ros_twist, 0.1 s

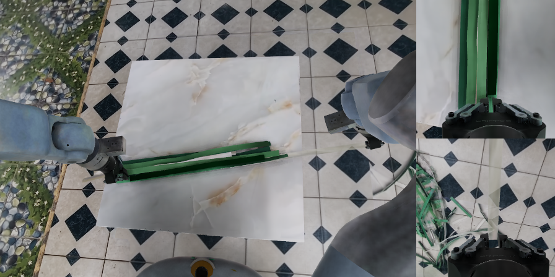R 500 -502 10, 6 -33 -94, 99 17 0, 16. L 385 206 14, 0 -1 -100, -98 -18 0, 8. Camera 153 -202 869, 38 18 -91, 7 -98 -16

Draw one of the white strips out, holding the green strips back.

right_twist: {linear: {x: 0.037, y: -0.257, z: -0.001}, angular: {x: 0.02, y: 0.00, z: -0.03}}
right_gripper: {position: 0.013}
left_twist: {linear: {x: 0.000, y: 0.000, z: 0.000}, angular: {x: 0.00, y: 0.00, z: 0.00}}
left_gripper: {position: 0.008}
